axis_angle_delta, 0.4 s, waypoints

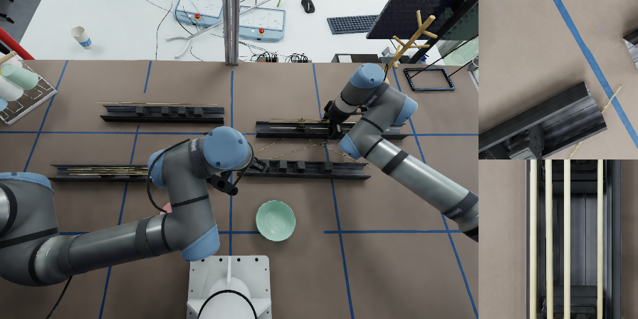R 600 -397 34, 0 0 -100, -100 1 0, 80. L 414 -53 175, 30 -16 -94, 50 86 1, 88. Camera 164 -16 808, 37 -2 -93, -1 -100 2

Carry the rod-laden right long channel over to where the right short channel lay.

right position: 0.0 0.0 0.0; rotation: 0.88 0.25 -0.41 0.1; gripper: 3.9
left position: -0.1 -1.7 -4.3; rotation: 0.43 0.88 0.19 10.7; gripper: 8.7
